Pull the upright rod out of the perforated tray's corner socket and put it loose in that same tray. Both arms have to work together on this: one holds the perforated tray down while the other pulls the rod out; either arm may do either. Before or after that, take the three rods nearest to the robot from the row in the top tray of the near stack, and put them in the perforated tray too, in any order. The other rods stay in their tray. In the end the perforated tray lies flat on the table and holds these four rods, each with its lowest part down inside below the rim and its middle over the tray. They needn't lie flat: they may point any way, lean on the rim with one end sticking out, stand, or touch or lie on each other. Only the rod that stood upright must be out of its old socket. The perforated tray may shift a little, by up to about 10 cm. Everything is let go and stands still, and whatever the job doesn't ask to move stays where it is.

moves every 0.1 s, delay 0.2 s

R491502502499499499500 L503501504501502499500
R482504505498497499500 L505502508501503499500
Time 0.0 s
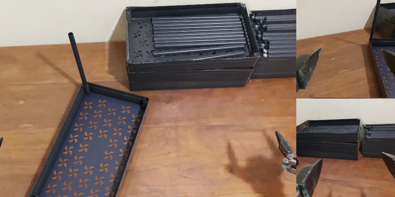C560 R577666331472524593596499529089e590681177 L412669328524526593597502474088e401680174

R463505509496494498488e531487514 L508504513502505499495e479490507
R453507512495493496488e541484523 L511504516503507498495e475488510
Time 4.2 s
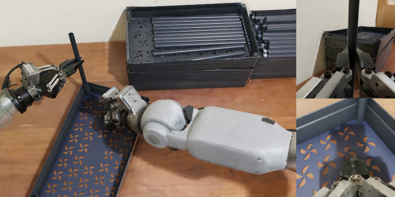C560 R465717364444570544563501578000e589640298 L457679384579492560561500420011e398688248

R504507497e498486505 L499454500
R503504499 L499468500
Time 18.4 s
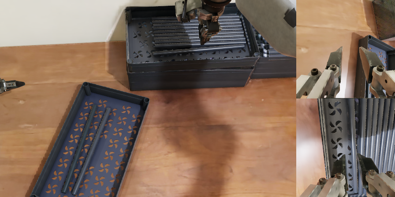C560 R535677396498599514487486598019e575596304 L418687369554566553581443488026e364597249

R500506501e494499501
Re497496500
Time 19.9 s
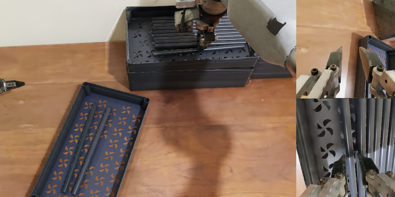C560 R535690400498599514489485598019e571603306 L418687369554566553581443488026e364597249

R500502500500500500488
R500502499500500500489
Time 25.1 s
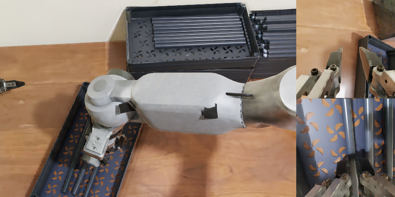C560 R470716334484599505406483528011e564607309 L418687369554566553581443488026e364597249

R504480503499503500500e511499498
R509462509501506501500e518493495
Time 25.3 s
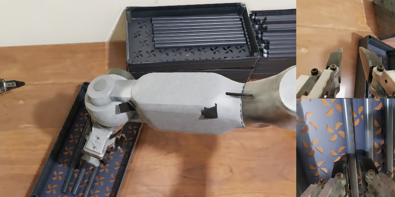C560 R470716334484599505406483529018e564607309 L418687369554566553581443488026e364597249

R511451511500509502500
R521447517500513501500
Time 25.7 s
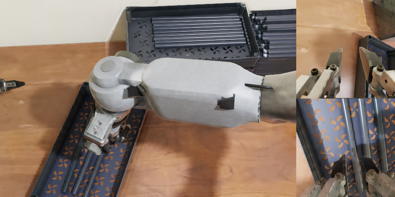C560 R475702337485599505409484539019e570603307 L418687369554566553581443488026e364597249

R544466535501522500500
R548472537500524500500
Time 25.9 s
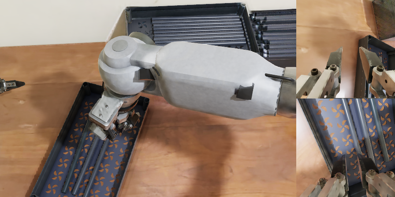C560 R481693342486599507415484550019e575599305 L418687369554566553581443488026e364597249

R548474537500524500500
R549475537500524500500
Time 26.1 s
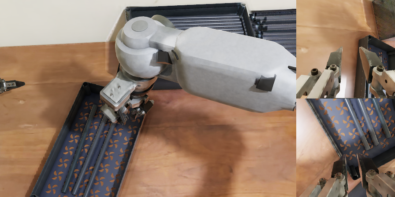C560 R490687348488599509424485563019e580597302 L418687369554566553581443488026e364597249

R550476537500524500500
R549477540500524500500
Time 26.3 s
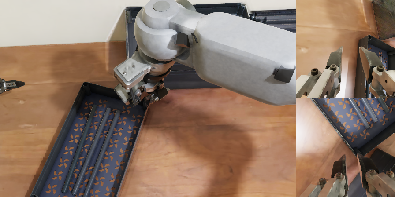C560 R500683355490599511436485575019e584595300 L418687369554566553581443488026e364597249

R547479542500523500500
R543484547500522500500e493488499
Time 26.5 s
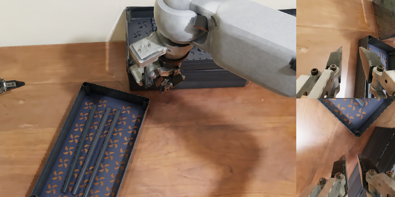C560 R509678363492599512449485585019e587594298 L418687369554566553581443488026e364597249

R541488550500521500500e485490504
R538492556501518498500
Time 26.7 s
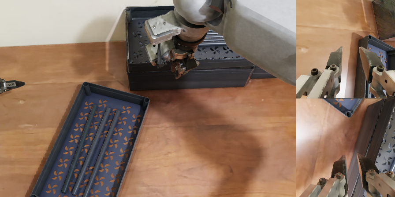C560 R518675371493599513463486592019e587593298 L418687369554566553581443488026e364597249

R532495557500517499500
R524509551500514500500
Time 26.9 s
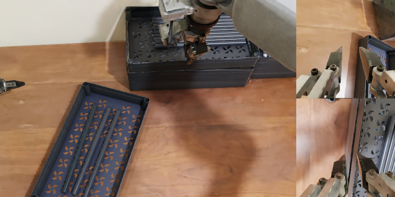C560 R526673381496599514476486596019e583591299 L418687369554566553581443488026e364597249

R519520546500511500500
R511526529499506500500
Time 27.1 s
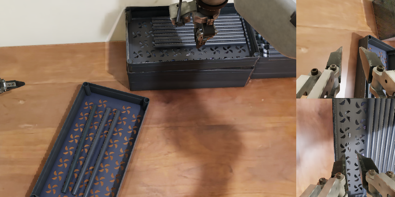C560 R531673392498599514486486598019e577594302 L418687369554566553581443488026e364597249

R504525516499503500500
R501515506
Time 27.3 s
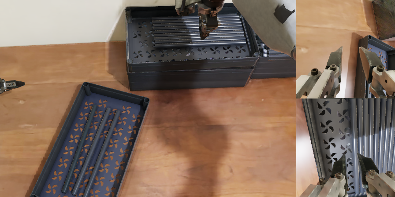C560 R535677400499599514492486599019e570598306 L418687369554566553581443488026e364597249

R500506502
hold
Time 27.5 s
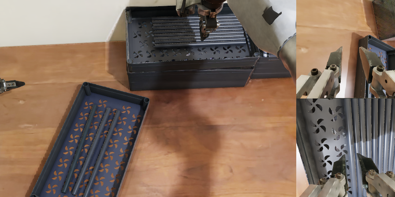C560 R535681403499599514494486599019e567602307 L418687369554566553581443488026e364597249

hold
hold
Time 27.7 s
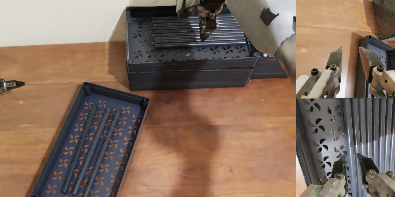C560 R536682403499599514494486599019e566602307 L418687369554566553581443488026e364597249

hold
R500509500
R502518501
R502521500
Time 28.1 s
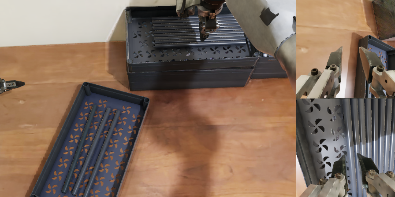C560 R535682403499599514494486599019e566603307 L418687369554566553581443488026e364597249

R502519500
R502514500
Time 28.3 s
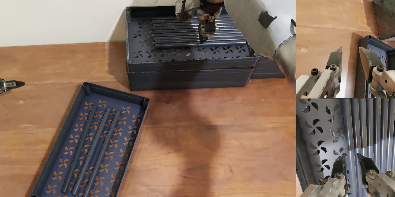C560 R535686404499599514494486599019e566604308 L418687369554566553581443488026e364597249

R502513500
R501508500500500500480
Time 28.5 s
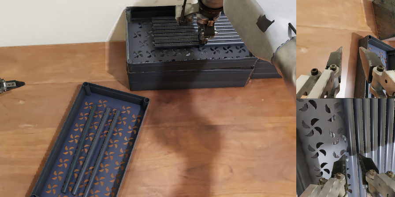C560 R536689404499599514494486599019e566606308 L418687369554566553581443488026e364597249

R501504499500500500480
R501501499500501500488
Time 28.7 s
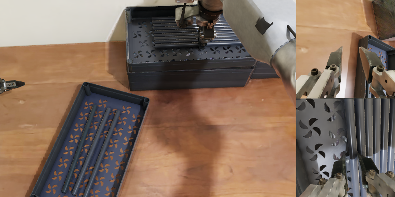C560 R536691404499599514494486599016e566607308 L418687369554566553581443488026e364597249

R502501499500501500490
R502491499500500500490
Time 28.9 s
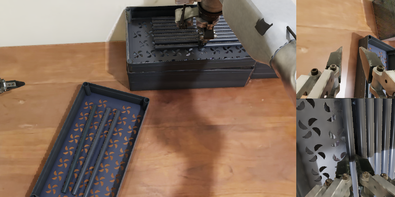C560 R536692404499599514494486599010e566607308 L418687369554566553581443488026e364597249

R501482499500500500490
R501468494
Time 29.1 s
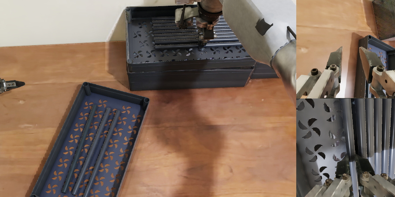C560 R536692404499599514494486599011e566607308 L418687369554566553581443488026e364597249

R501460488
R502464486e516469489
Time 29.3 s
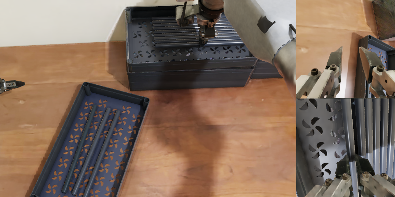C560 R536688403499599513494487599011e567605308 L418687369554566553581443488026e364597249

R502473486e514473490
R505487492
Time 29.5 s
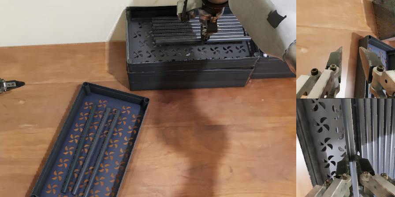C560 R536681400498599513495487599011e570600306 L418687369554566553581443488026e364597249

R503495497
hold
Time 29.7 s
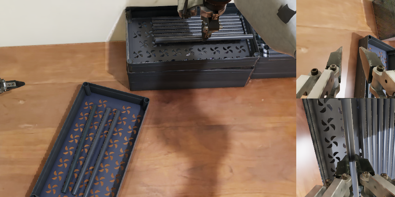C560 R536677398499599514494486599011e572596304 L418687369554566553581443488026e364597249

hold
hold
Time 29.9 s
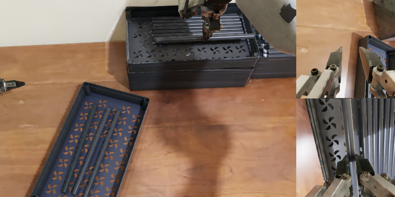C560 R536676397499599514494486599011e573595304 L418687369554566553581443488026e364597249

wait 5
R493499493500496500490
R486499486500493500490
R474498473500487500490
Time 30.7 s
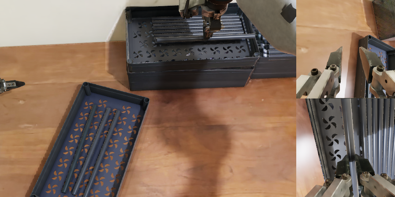C560 R536676397499599514493486599011e574594304 L418687369554566553581443488026e364597249

R466497464500482501490
R459496456500478501490
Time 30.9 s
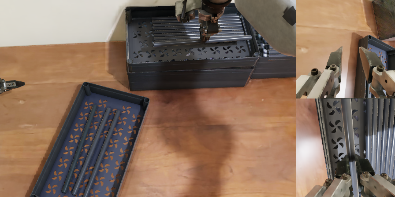C560 R533676394498599514488486598011e576593302 L418687369554566553581443488026e364597249

R457496454501478501490
R455496452501477500490e506483491
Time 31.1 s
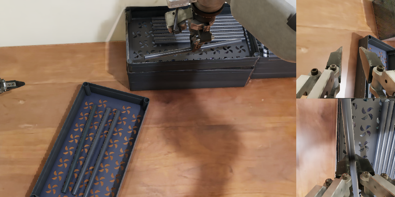C560 R526676386496599513475486596011e579591301 L418687369554566553581443488026e364597249

R455496451500477500490e502484493
R457497452500477500490
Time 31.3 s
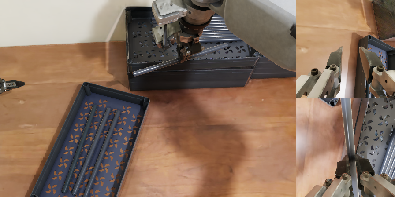C560 R517675377493599513461485591011e581588299 L418687369554566553581443488026e364597249

R456499452501477500490
R456505453501476500490
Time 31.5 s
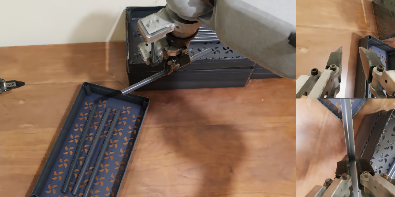C560 R509674368491599512447485583011e581585297 L418687369554566553581443488026e364597249

R456511452500475501490
R459522455500476501490
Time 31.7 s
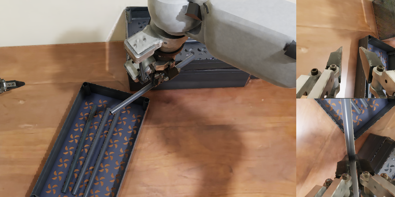C560 R501675359489599511434484574011e581584297 L418687369554566553581443488026e364597249

R462531457500477500490
R466542460500478499490
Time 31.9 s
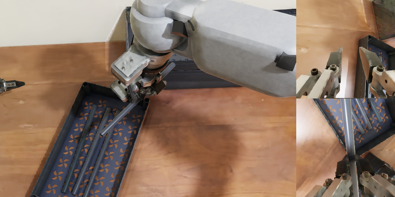C560 R492677350486599510423483561011e579584298 L418687369554566553581443488026e364597249

R469547464500479500490
R479554471499484500490e488534516
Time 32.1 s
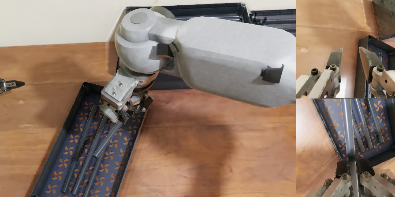C560 R485683343485598509414482548011e577586300 L418687369554566553581443488026e364597249

R486557478498489499490e490540515
R490552484498494500490
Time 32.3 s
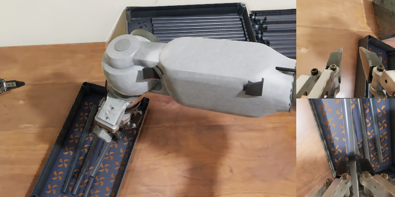C560 R480692337484598508408482536011e573590302 L418687369554566553581443488026e364597249

R494546491499497500490
R500535496
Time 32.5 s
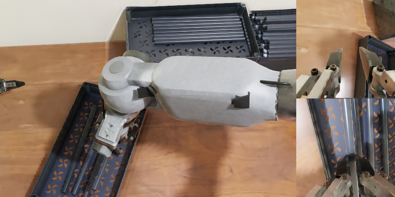C560 R477703334484598506406483530011e572597305 L418687369554566553581443488026e364597249

R501526497e499523504
R500512499e502516502
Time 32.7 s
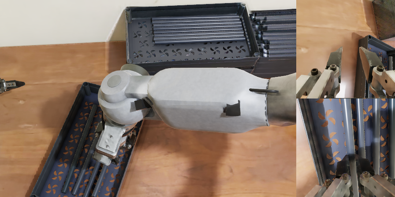C560 R477711332483598506406482529011e570602306 L418687369554566553581443488026e364597249

R498505498
R498500501
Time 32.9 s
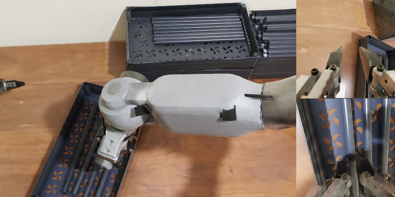C560 R477715332484599505406483528011e570605307 L418687369554566553581443488026e364597249

hold
hold
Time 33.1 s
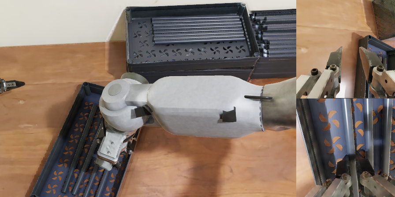C560 R477716332484599505406483528011e570606307 L418687369554566553581443488026e364597249

hold
hold
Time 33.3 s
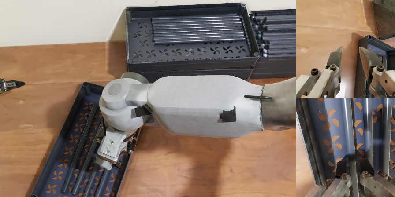C560 R477716332484599505406483529011e570606307 L418687369554566553581443488026e364597249

R499500500500500500514
R500500500500500500514
R500489500500500500511
R500479499
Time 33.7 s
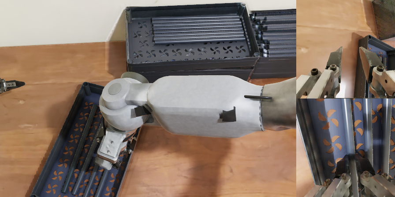C560 R477716332484599505406483529015e570606307 L418687369554566553581443488026e364597249

R501461500e514489495
R504449499500500502500e520486492
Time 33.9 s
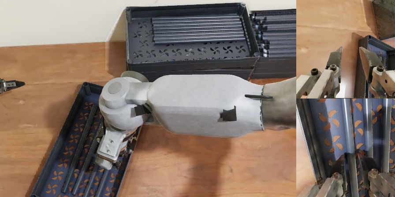C560 R477714332484599505406484529022e571606307 L418687369554566553581443488026e364597249

R516445495500503506500
R531448492501505507500
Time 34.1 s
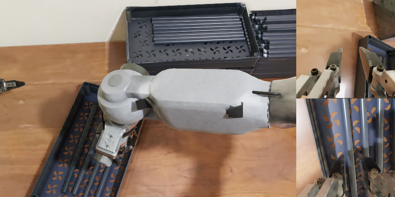C560 R478706331484599504406484529022e574603306 L418687369554566553581443488026e364597249

R544462487501507507500
R547472485501507509500
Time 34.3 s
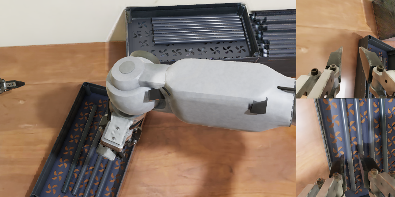C560 R482696330480598504407480532022e581600302 L418687369554566553581443488026e364597249

R539483486500505507500e556512466
R529488489500504505500e540513473
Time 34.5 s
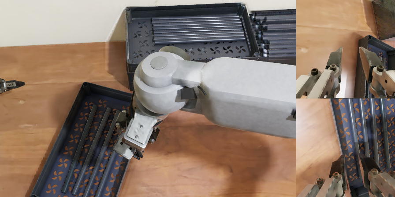C560 R490689328475597506410475536022e593598296 L418687369554566553581443488026e364597249

R512494492500502503500
R504498497
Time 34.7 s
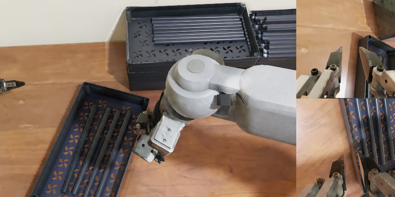C560 R498686326472596507413471539022e604600289 L418687369554566553581443488026e364597249

hold
hold
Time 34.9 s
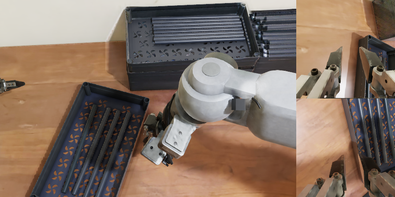C560 R500685324470595508414470540022e607601287 L418687369554566553581443488026e364597249

hold
hold
